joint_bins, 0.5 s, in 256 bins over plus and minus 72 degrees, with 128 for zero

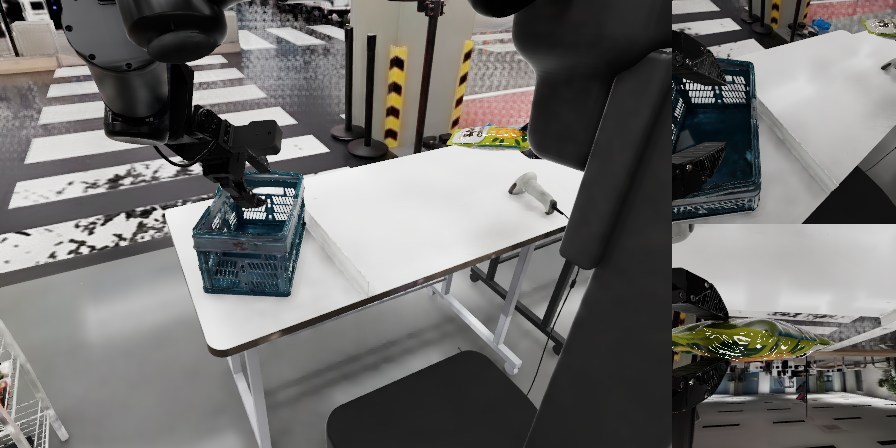R joints 37 -44 -8 -94 51 -16 -22, 380 -408 216, 94 24 -23, 23 4 97, 41. L joints -43 89 -73 -90 -16 -39 -12, 379 360 254, 37 -56 -74, -65 41 -64, 63. Camera -361 584 660, 74 -39 -55, -47 -88 1

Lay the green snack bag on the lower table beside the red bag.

132 141 121 128 125 150 136 94 124 132 132 127 139 141 97 172
